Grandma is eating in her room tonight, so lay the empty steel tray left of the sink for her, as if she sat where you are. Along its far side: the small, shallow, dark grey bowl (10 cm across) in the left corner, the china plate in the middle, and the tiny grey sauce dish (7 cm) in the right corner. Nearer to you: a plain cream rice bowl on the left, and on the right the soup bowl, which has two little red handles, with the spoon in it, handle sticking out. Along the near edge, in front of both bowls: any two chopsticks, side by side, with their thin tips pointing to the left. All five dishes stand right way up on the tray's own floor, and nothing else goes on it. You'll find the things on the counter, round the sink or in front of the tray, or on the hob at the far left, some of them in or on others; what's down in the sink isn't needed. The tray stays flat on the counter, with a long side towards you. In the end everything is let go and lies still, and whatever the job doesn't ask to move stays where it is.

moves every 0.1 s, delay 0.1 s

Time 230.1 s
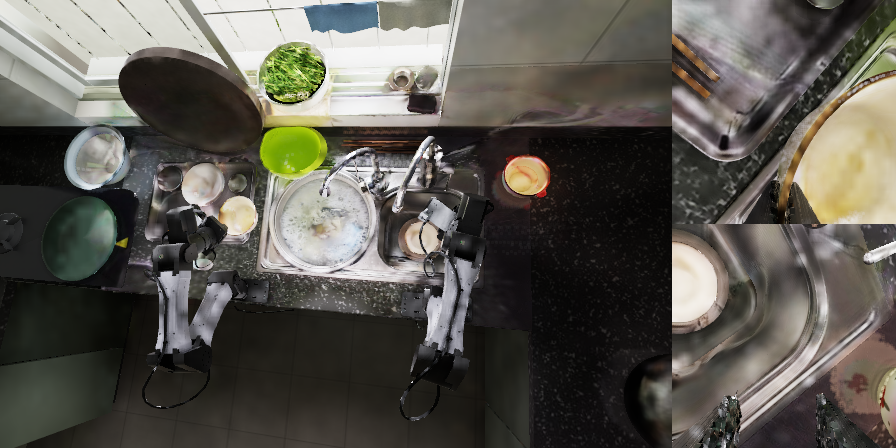C574 R540758311504591542560464572035 L369754307503588547568464564006

R566501540494549519500 L436484525510448503495
R564502537493547519500 L434478526512448504495
R563506539495542518500 L432478524512448506495
R561512539496537516500 L431478522511448507495
R539533525495526513500 L428481520510447508495
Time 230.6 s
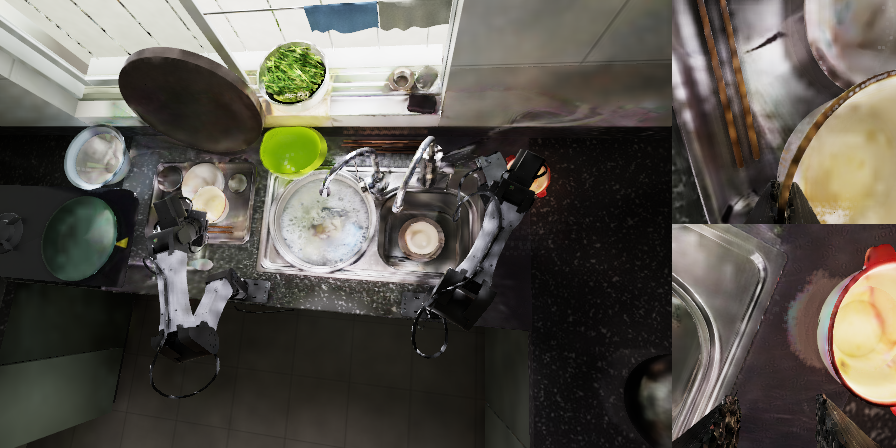C574 R568756330508593536594481529035 L351757313477590537519467592006

R520550512493516510500 L427484517508447508495
R504550501493509508500 L425484516507447509495
R501543498493506507500 L423484515506448510495
R502520500497505504500 L420486516506451511495
R504502502501505501500 L418489515505453512495
